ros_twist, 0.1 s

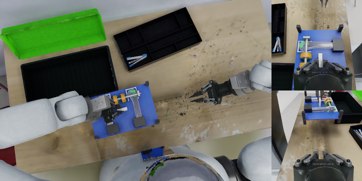R 258 -210 129, 2 74 -67, 100 -3 0, 13. L 271 64 162, 1 -50 -87, -100 -4 1, 11. Camera 95 49 1343, 20 -4 -98, -21 -98 0

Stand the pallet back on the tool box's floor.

right_twist: {linear: {x: 0.000, y: 0.000, z: 0.000}, angular: {x: 0.00, y: 0.00, z: 0.00}}
right_gripper: {position: 0.012}
left_twist: {linear: {x: 0.166, y: 0.168, z: 0.005}, angular: {x: 0.00, y: 0.00, z: 0.00}}
left_gripper: {position: 0.000}
